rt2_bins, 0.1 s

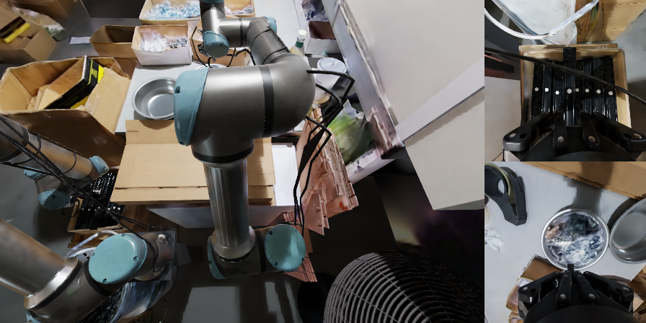R 776 -20 189, 36 8 -93, -22 98 0, 0. L 269 577 -196, -11 -12 -99, 0 99 -12, 27. Camera -8 -88 754, 43 -5 -90, -5 -100 3

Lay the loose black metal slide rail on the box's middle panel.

0 128 128 128 128 128 128 255 131 129 138 128 128 126 255
